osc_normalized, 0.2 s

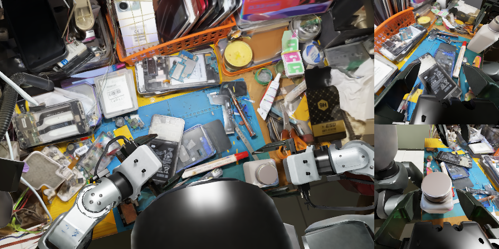R 108 -134 59, 6 86 -50, 100 -5 4, 73. L 183 43 81, 35 -77 -54, -91 -41 0, 81. Camera 116 18 707, 18 -4 -98, -23 -97 0

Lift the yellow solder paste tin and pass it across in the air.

[-0.003, -0.002, -0.004, -0.008, 0.000, 0.005, -0.87, 0.003, 0.000, -0.001, 0.000, 0.000, 0.000, -1.00]
